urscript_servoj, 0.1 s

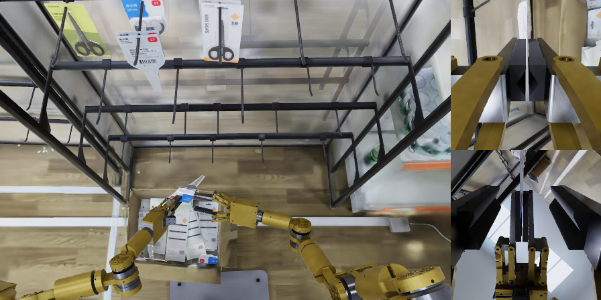R joints -90 93 93 -46 100 58 2, 388 52 519, 30 93 -20, -73 9 -68, 44. L joints 80 82 -26 -95 23 67 16, 398 121 523, 61 -33 -72, -75 8 -66, 2. Camera 68 -50 1909, 35 -1 -94, -5 -100 -1
servoj([-1.5767, 1.6302, 1.6309, -0.8109, 1.7374, 1.0041, 0.0306]) # right
rq_move(132) # right
servoj([1.3941, 1.4264, -0.4571, -1.6663, 0.4008, 1.1746, 0.2822]) # left
rq_move(250) # left

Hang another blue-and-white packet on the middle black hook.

servoj([-1.5741, 1.6292, 1.6365, -0.8035, 1.7433, 1.0067, 0.0246]) # right
rq_move(128) # right
servoj([1.4079, 1.4780, -0.4215, -1.6843, 0.4508, 1.2416, 0.2820]) # left
rq_move(255) # left
